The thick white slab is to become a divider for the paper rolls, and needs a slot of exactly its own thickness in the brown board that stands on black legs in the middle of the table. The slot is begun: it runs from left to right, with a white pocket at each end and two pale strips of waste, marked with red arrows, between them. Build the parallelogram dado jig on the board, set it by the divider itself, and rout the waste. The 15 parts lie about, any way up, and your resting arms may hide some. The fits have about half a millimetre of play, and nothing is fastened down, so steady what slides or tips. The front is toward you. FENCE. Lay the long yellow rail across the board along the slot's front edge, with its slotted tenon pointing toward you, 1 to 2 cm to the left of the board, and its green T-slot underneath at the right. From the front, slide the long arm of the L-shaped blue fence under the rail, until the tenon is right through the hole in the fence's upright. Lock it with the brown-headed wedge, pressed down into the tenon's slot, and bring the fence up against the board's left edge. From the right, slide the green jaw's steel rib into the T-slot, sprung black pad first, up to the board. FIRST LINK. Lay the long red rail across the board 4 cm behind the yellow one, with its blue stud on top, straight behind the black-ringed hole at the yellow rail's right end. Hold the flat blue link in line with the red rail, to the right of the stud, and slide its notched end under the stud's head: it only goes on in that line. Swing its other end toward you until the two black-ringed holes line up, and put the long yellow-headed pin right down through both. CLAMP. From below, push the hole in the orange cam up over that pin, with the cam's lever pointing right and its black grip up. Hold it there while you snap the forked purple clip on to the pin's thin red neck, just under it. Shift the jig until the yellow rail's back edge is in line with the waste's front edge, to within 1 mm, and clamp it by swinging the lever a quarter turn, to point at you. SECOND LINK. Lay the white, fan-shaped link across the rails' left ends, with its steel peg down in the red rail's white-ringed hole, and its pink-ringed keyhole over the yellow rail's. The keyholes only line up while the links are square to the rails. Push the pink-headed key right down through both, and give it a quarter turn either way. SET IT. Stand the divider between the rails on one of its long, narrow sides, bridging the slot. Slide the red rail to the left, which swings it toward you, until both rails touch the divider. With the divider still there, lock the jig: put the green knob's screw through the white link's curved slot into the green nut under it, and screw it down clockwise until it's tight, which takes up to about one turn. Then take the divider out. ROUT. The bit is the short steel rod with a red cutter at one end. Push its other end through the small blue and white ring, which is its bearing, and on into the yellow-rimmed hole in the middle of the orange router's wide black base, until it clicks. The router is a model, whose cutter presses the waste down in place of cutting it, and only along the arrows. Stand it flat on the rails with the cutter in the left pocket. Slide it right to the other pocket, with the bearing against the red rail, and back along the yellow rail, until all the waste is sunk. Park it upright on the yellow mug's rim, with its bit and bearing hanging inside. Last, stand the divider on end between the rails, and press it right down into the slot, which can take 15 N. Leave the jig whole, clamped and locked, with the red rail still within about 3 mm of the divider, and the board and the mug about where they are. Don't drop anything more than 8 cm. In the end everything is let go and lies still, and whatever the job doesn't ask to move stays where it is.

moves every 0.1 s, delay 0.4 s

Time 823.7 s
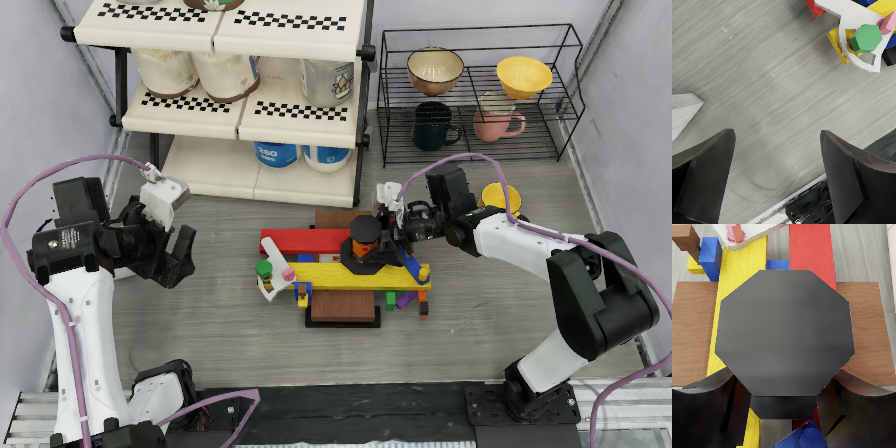C558 R510708364406535505504497600046 L432685347537574556585499447070

R495502497
R495502497
R495502497
R495502497
R495502497
R495502497
R495502497
R494497497500497502490
R492492498502496503490
R491491495501496503490
R490490493501495503490
R491491491501496503490
R491491489500495503490
R491492488500496503490
R491493486500496503490
R491493486500496503490
R491493487500496503490
R491493487499495503490
R491493487499495504490
R491494487499495503490
R492494489499496503490
R494494491499496503490
R497495494499497503490
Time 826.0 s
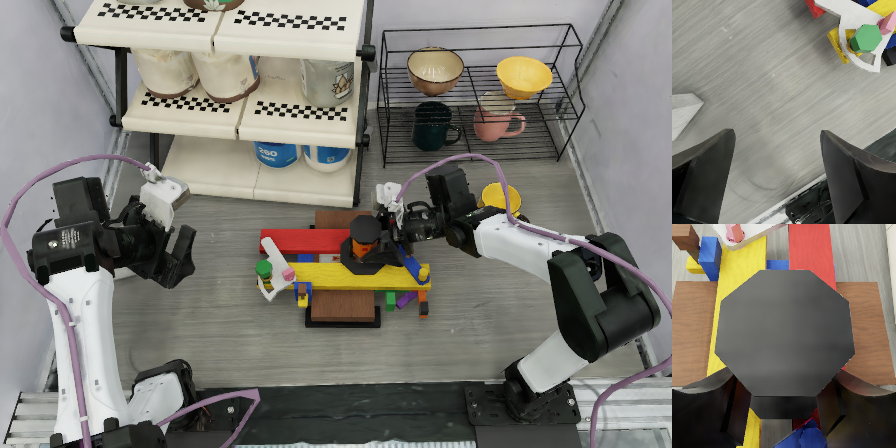C558 R510708364406535505504497600046 L432685347537574556585499447070

R498495497499498503490
R498494497499498503490
R498494497499498503490
R498495498500498503490
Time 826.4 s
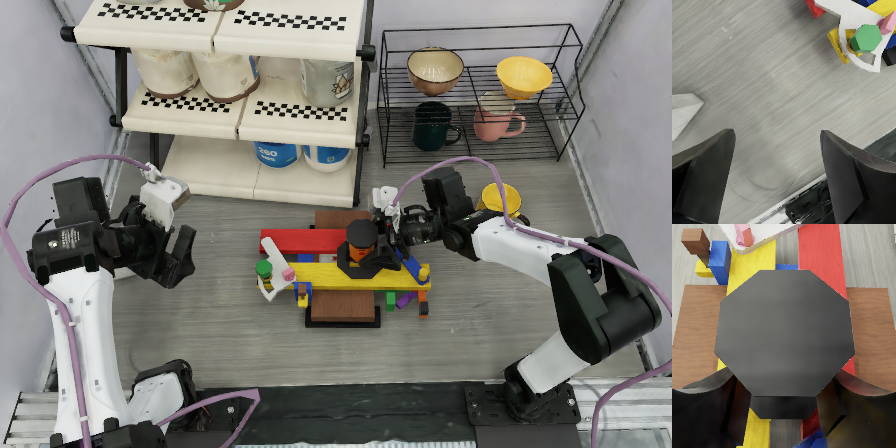C558 R509708361406535504503497600046 L432685347537574556585499447070

R498495498500498502490
R499494499
R499494499
R499495499
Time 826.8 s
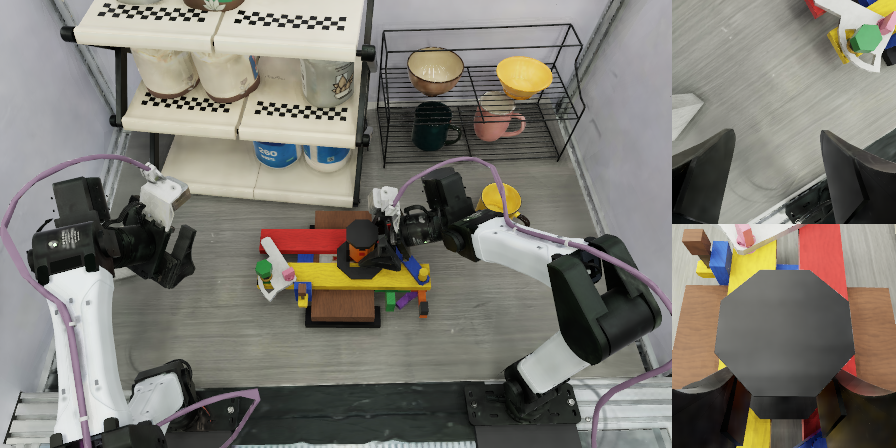C558 R509708361406535503503497600046 L432685347537574556585499447070

R499495501
R499495501
R499495501
R499495501
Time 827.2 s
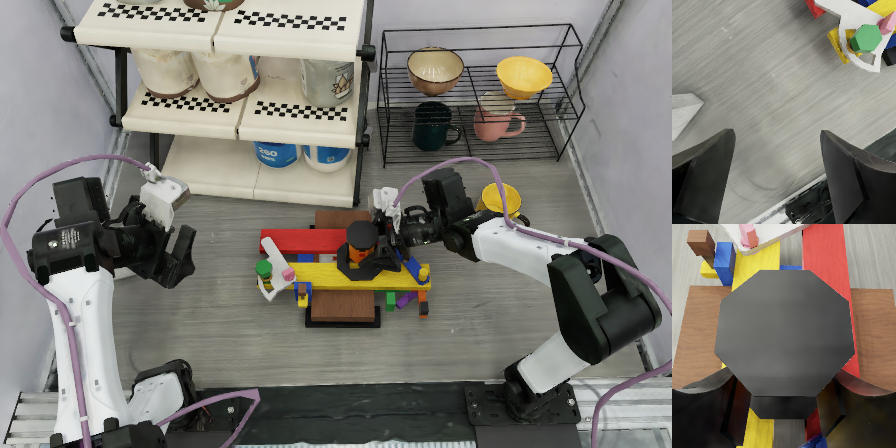C558 R509708360406534502502498600046 L432685347537574556585499447070

R499495501
R499495501
R499495501
R499496501
R499498499
R499500497
R499503494500501500490
R499507492
R495507493
R490507494
R487507494497501498490
R484507494
R482507494
